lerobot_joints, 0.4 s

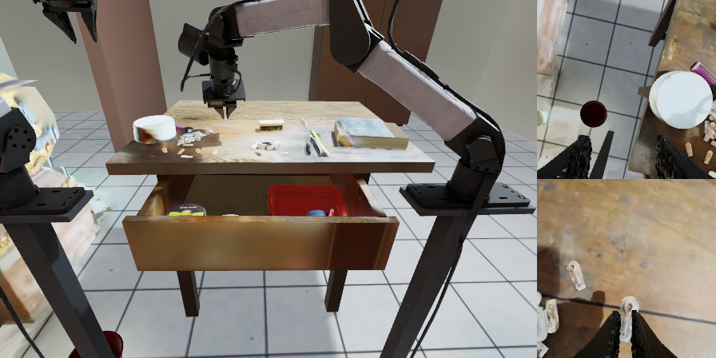R joints 62 149 140 -62 25 48, 334 70 60, 52 5 -85, 14 -99 3, 10. L joints -14 76 85 -75 -10 -24, 283 360 247, 42 8 -91, 19 -98 0, 40. Camera -411 -3 286, 86 -6 -50, -5 -100 2
{"right_j1.pos": 61.6, "right_j2.pos": 149.1, "right_j3.pos": 140.4, "right_j4.pos": -61.9, "right_j5.pos": 25.4, "right_j6.pos": 48.3, "right_grip.pos": 11, "left_j1.pos": -14.4, "left_j2.pos": 75.9, "left_j3.pos": 84.5, "left_j4.pos": -75.4, "left_j5.pos": -10.3, "left_j6.pos": -23.9, "left_grip.pos": 43}

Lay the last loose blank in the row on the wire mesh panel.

{"right_j1.pos": 60.0, "right_j2.pos": 127.7, "right_j3.pos": 112.3, "right_j4.pos": -52.3, "right_j5.pos": 24.7, "right_j6.pos": 46.4, "right_grip.pos": 5, "left_j1.pos": -27.7, "left_j2.pos": 86.0, "left_j3.pos": 83.3, "left_j4.pos": -71.6, "left_j5.pos": -24.4, "left_j6.pos": -54.5, "left_grip.pos": 43}
